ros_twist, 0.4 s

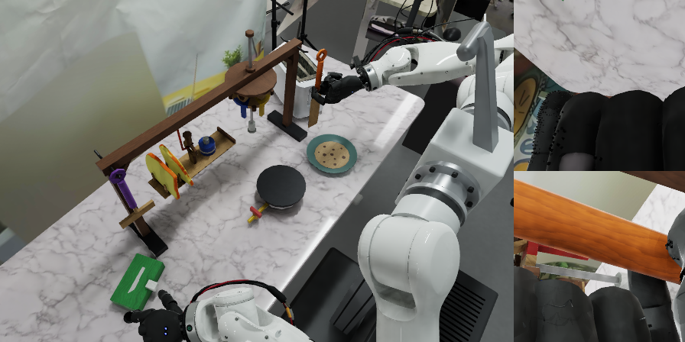R 451 -288 254, 75 -11 -65, -21 -97 -7, 15, tips 24 -140 204, 32 -149 187, 12 -122 113, 25 -126 115, 25 -115 98. L 380 505 190, 76 -36 -54, 27 93 -25, 48, tips -25 137 195, -14 191 200, -8 130 109, -4 126 98, 9 126 85. Camera 41 551 1052, 36 -46 -81, -79 -61 0

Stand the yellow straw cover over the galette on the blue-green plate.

right_twist: {linear: {x: 0.037, y: 0.022, z: 0.014}, angular: {x: -0.11, y: -0.10, z: 0.17}}
right_gripper: {position: 0.000}
right_thumb: {thumb_x: 0.000, thumb_y: 0.000, thumb_z: 0.000}
right_index: {index_x: 0.000, index_y: 0.000, index_z: 0.000}
right_middle: {middle_x: 0.000, middle_y: 0.000, middle_z: 0.000}
right_ring: {ring_x: 0.000, ring_y: 0.000, ring_z: 0.000}
right_little: {little_x: 0.000, little_y: 0.000, little_z: 0.000}
left_twist: {linear: {x: -0.092, y: 0.044, z: -0.067}, angular: {x: 0.08, y: 0.28, z: -0.13}}
left_gripper: {position: 0.054}
left_thumb: {thumb_x: -0.002, thumb_y: -0.003, thumb_z: 0.001}
left_index: {index_x: -0.003, index_y: 0.003, index_z: 0.001}
left_middle: {middle_x: 0.000, middle_y: 0.000, middle_z: 0.000}
left_ring: {ring_x: 0.000, ring_y: 0.000, ring_z: 0.000}
left_little: {little_x: 0.000, little_y: 0.000, little_z: 0.000}
